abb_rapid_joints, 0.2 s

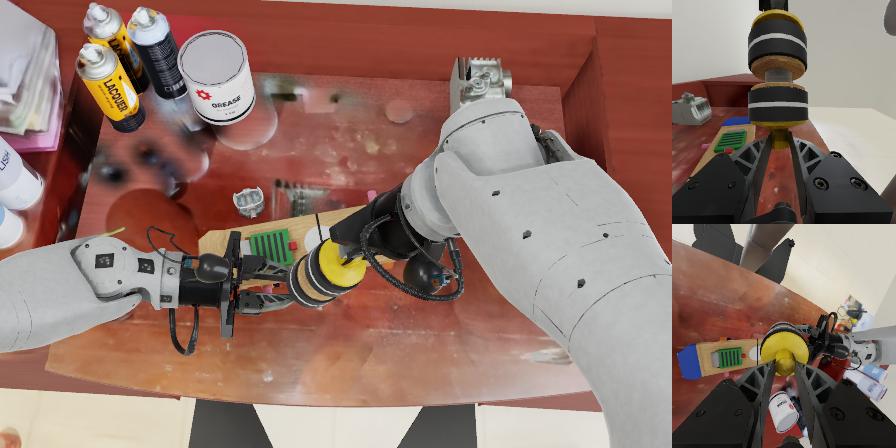R joints -104 85 105 -108 -9 -52 -25, 347 -16 272, -3 46 -88, -30 84 45, 22. L joints 156 33 -115 -107 -81 -36 -38, 341 51 146, 5 -98 -21, -100 -6 1, 22. Camera 103 -12 972, 38 2 -93, 6 -100 0
T_ROB_R: MoveAbsJ [-104.5,84.9,105.2,-108.0,-8.8,-52.4,-25.3], vmax, fine, tool0;
T_ROB_R: g_MoveTo 21.9;
T_ROB_L: MoveAbsJ [156.3,32.5,-115.3,-107.5,-80.6,-36.2,-38.1], vmax, fine, tool0;
T_ROB_L: g_MoveTo 21.9;

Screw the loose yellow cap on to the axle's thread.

T_ROB_R: MoveAbsJ [-104.0,88.5,102.7,-107.8,-1.7,-54.5,-23.7], vmax, fine, tool0;
T_ROB_R: g_MoveTo 0.0;
T_ROB_L: MoveAbsJ [156.2,32.5,-115.3,-107.5,-80.7,-36.1,-38.1], vmax, fine, tool0;
T_ROB_L: g_MoveTo 0.0;
